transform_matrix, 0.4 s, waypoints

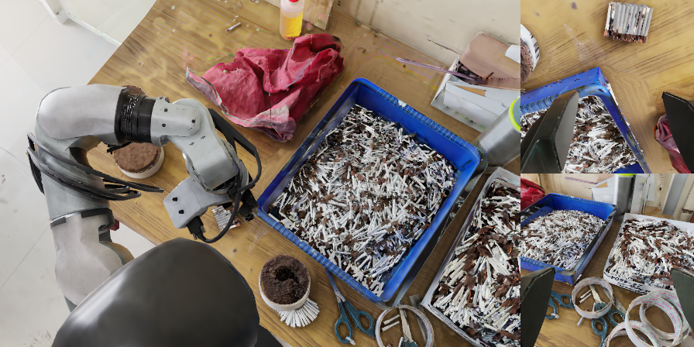R 176 -261 218, 85 45 -26, 46 -89 -1, 82. L 212 131 103, 13 -4 -99, 27 96 0, 63. Camera 102 -44 756, 23 26 -94, 71 -70 -2
right matrix: 0.235 0.465 0.854 0.176 0.117 -0.885 0.450 -0.261 0.965 -0.006 -0.262 0.218; gripper: 0.082
left matrix: -0.953 0.274 0.127 0.212 0.271 0.962 -0.039 0.131 -0.133 -0.003 -0.991 0.103; gripper: 0.063

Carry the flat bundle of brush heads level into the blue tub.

right matrix: 0.234 0.465 0.854 0.176 0.118 -0.885 0.450 -0.261 0.965 -0.005 -0.262 0.218
left matrix: -0.897 0.429 0.108 0.189 0.426 0.903 -0.044 0.148 -0.117 0.006 -0.993 0.048; gripper: 0.066
